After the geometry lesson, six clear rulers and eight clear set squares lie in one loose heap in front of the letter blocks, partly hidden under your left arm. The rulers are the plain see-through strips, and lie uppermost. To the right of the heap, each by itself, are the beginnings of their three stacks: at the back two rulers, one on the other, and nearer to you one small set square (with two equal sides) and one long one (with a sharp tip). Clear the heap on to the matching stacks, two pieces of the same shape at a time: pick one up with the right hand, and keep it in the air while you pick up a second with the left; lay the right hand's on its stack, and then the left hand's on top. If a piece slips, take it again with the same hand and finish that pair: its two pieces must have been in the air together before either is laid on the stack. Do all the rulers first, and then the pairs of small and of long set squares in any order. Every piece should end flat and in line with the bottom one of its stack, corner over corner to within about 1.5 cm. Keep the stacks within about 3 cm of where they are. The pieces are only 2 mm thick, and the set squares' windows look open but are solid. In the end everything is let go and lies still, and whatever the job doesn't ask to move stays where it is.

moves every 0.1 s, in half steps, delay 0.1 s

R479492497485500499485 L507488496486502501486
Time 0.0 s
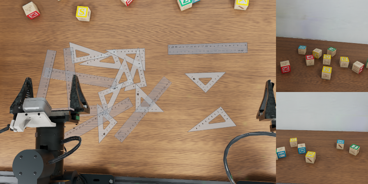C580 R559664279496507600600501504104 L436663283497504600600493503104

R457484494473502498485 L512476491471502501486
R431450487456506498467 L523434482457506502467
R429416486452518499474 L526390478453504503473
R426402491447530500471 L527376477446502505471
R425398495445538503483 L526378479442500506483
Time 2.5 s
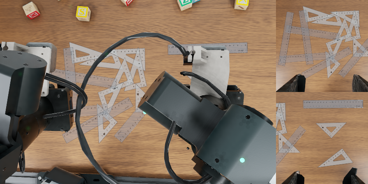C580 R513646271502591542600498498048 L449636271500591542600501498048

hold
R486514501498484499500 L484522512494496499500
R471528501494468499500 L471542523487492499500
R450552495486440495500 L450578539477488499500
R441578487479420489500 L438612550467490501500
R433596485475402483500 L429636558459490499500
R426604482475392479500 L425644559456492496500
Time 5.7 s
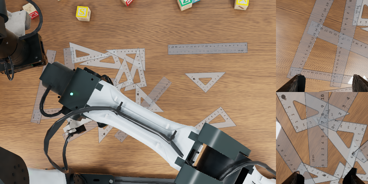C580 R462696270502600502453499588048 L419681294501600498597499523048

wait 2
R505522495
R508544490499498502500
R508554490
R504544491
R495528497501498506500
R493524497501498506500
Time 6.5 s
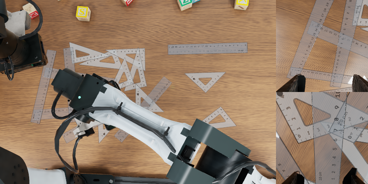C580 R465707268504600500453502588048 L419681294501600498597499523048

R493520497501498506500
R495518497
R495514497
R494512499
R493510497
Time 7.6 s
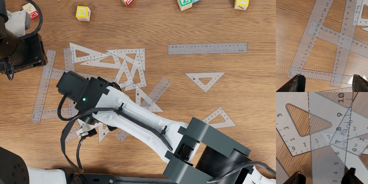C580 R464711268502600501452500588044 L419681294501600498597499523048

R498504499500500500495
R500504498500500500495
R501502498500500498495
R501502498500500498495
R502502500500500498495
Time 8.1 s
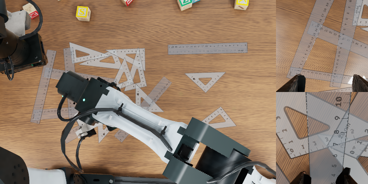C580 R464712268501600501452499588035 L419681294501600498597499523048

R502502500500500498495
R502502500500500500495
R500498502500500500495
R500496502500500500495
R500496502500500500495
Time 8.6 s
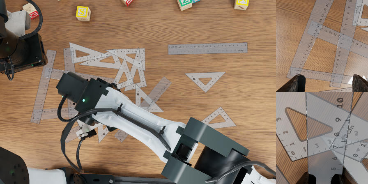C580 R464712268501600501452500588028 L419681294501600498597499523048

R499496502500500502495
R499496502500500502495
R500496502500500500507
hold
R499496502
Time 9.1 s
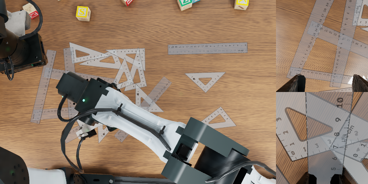C580 R464712268501600501452500588028 L419681294501600498597499523048

R499496502
R499496502
R499496502
R499496502
R499496502
R499498502
R499498502
R499496502
hold
R499498502
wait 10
R496494501
R497490503
R499480502
R500472500
R500452500
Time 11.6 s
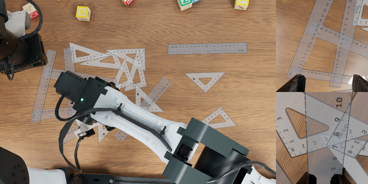C580 R463710268502600501452500587028 L419681294501600498597499523048

R497434503
R518428516501506506500 L516514482500506500500
R537426528504510507500 L534526463500510500500
R583434548504520507500 L557542435498516500500
R622448564501528504500 L571542419498520500500
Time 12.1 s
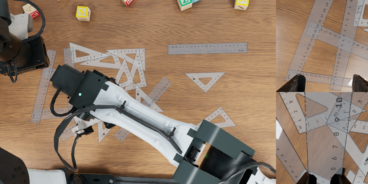C580 R467701270502600500454501589028 L421685292501600498598499522048

R644472569500528502500 L564530432500518502500
R642488569500526502500 L548524441500514500500
R642496563500522502500 L528514463500508502500
R639498560500520502500 L516508474
R638498562501518504500 L510504481
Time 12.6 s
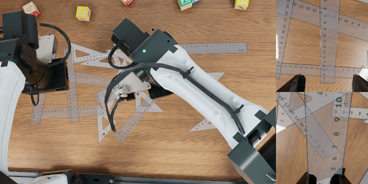C580 R495697286501600499475501597028 L430690283501600499599499513048

R637498560501516504500 L508502482
R637500560501516504500 L508502482
R635502559500516502500 L506502482
R617502551502512501500 L505500486
R600502542502510501500 L502500491
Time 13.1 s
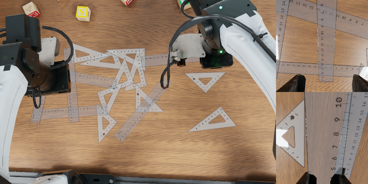C580 R525697301500600498493502600028 L431690281501600499599499512048

R571502531502506501500 L501500496
R551502525501504504500
R525502517
R509502510
R500506502
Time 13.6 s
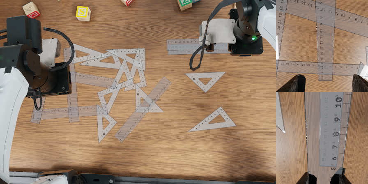C580 R538696307498600500499500600028 L431690281501600499599499511048

R498508500
R500508500
R500508500
R500506500
R500504500
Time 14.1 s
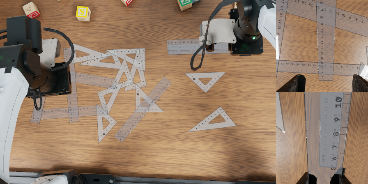C580 R538697307498600499498501600028 L431690281500600499599500511048

hold
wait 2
L500522500
L500542500
L501568498
L501584496
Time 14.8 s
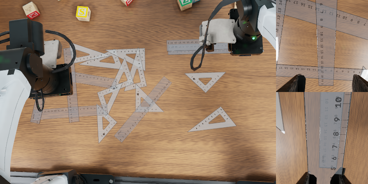C580 R538697307498600499498501600028 L431694281500600501599500511048

L502584491491502498500
L501574487489502498500
L500560492491500498500
L501552494493500497500
L501544494493500497500
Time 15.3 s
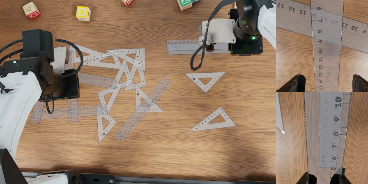C580 R538697307498600499498501600028 L431707281500600501599500511048

L500538492493500497500
L501532494
L501528496
L501522496
L501518496
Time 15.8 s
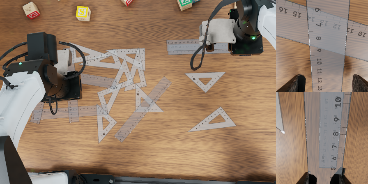C580 R538697307498600499498501600028 L431711281500600501599500511048

L501516496496500499495
L501516496496500499495
L501512494496500499495
L500506498498500499495
L500506498498500499495
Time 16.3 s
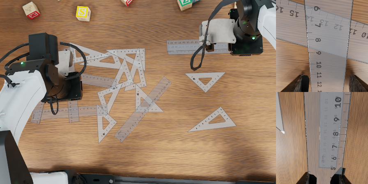C580 R538697307498600499498501600028 L431713280500600499599500511041

L500506498498500499495
L500504498498500499495
L500504498498500499495
L500504498498502500495
L500506498498502500495
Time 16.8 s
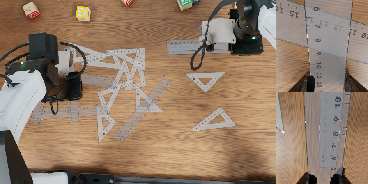C580 R538697307498600499498501600028 L431713280500600499599500511033

L498504499498500500495
L500504498498500499495
L500504498498500499495
L501504498498502499495
L501504498498502500495
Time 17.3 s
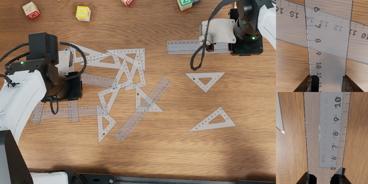C580 R538697307498600499498501600028 L431713280500600499599500511027

L500504498498502500495
L500504498498500500507
L500504498
L500504498
L500504498
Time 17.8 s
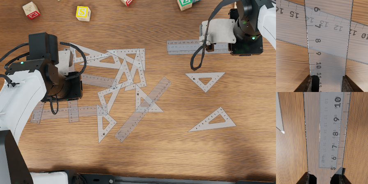C580 R538697307498600499498501600028 L431713280500600499599500511027

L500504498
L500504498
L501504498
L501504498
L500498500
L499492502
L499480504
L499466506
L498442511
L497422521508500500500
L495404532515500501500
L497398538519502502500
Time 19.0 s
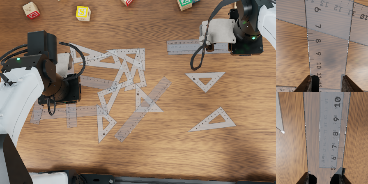C580 R538697307498600499498501600028 L432708277501600491599500511027

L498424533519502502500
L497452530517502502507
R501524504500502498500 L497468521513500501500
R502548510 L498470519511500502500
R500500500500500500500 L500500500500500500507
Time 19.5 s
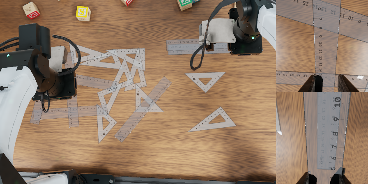C580 R538699308497600500498500600028 L431701279501600495599500511022

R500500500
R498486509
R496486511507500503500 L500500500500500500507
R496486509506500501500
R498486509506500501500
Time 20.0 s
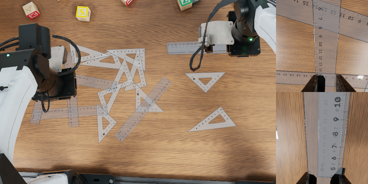C580 R538702307498600498498502600028 L431701279501600494599500511017

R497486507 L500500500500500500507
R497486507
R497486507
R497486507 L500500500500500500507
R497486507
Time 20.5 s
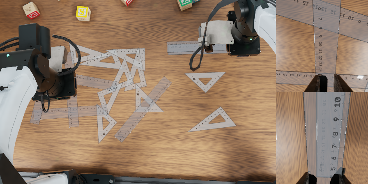C580 R538702307498600498498502600028 L431701279501600494599500511014

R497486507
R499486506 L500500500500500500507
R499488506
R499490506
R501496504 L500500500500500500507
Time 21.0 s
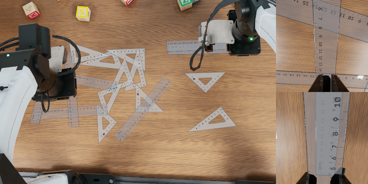C580 R538701308497600500498500600028 L431701279501600494599500511010

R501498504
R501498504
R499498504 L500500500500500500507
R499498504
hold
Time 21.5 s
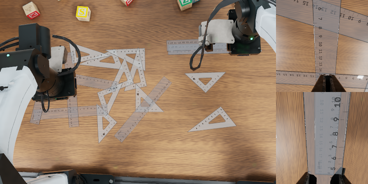C580 R538701308497600500498500600028 L431701279501600494599500511006

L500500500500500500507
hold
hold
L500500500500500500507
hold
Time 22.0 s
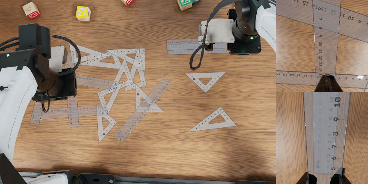C580 R538700308497600500498499600028 L431701279501600494599500511002

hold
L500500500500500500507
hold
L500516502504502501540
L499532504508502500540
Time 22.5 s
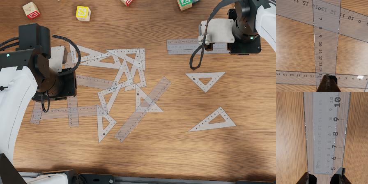C580 R538700308497600501498499600028 L431701279501600495599500511010

L500542498504502501527
L500544490500504500508
L500546490
L501548487
L501542487
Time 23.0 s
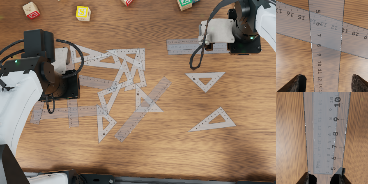C580 R538700308497600501498499600028 L431708280500600500599500510047

L502534489
L502520491
L502512491
L500508492498500500495
L500508492498500500495
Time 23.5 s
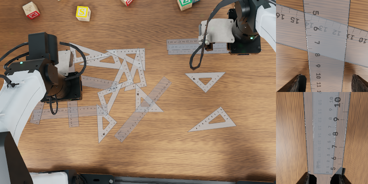C580 R538700308497600501498499600028 L431712280500600499600500510046

L500508492498500500495
L500508492498500500495
L501506494498500500495
L501504496500500500495
L501504496498500500495
